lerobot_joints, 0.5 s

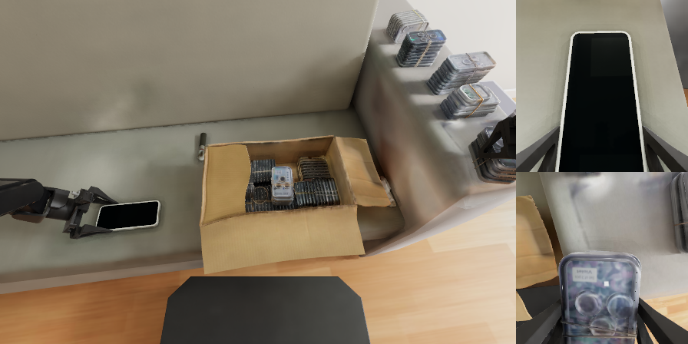R joints -54 82 72 -114 -89 -39 58, 463 -433 293, 25 -4 -97, -11 -99 1, 59. L joints 43 -50 -97 35 1 -40 56, 437 439 19, 6 -68 -73, -99 -11 2, 79. Torso joints 177. Base. Camera 216 24 644, 51 0 -86, 0 -100 0
{"right_j1.pos": -54.3, "right_j2.pos": 81.6, "right_j3.pos": 72.2, "right_j4.pos": -114.3, "right_j5.pos": -88.6, "right_j6.pos": -38.5, "right_j7.pos": 57.8, "right_grip.pos": 59, "left_j1.pos": 42.8, "left_j2.pos": -49.6, "left_j3.pos": -96.9, "left_j4.pos": 35.3, "left_j5.pos": 0.7, "left_j6.pos": -40.1, "left_j7.pos": 56.5, "left_grip.pos": 79, "t1.pos": 176.7, "forward.pos": 0.0, "left.pos": 0.0, "turn_left.pos": 0.0}

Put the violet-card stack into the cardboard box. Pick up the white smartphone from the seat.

{"right_j1.pos": -55.2, "right_j2.pos": 78.6, "right_j3.pos": 73.1, "right_j4.pos": -117.4, "right_j5.pos": -83.3, "right_j6.pos": -33.2, "right_j7.pos": 60.6, "right_grip.pos": 18, "left_j1.pos": 46.2, "left_j2.pos": -57.3, "left_j3.pos": -95.4, "left_j4.pos": 49.0, "left_j5.pos": 4.0, "left_j6.pos": -44.3, "left_j7.pos": 47.3, "left_grip.pos": 38, "t1.pos": 176.7, "forward.pos": 0.0, "left.pos": 0.0, "turn_left.pos": 0.1}
